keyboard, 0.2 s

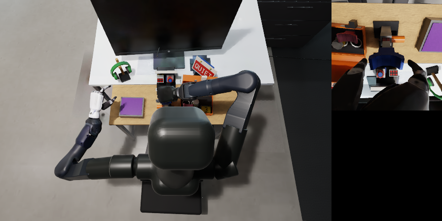R -13 933 367, -1 97 25, -100 -1 -1, 78, tips 18 74 175, 18 165 186, 0 92 117, -19 97 119, -36 103 117. L -304 892 402, 69 28 66, -26 -77 59, 59, tips -5 83 166, -4 157 177, 10 97 113, 24 100 112, 41 104 109. Camera 1138, -1 95 31, 100 1 0

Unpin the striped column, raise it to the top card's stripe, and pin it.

R> r17 s5 L> d17 f11 s4 k3 e2 l2 x18 thumb 1 5 -1 index 1 -8 0
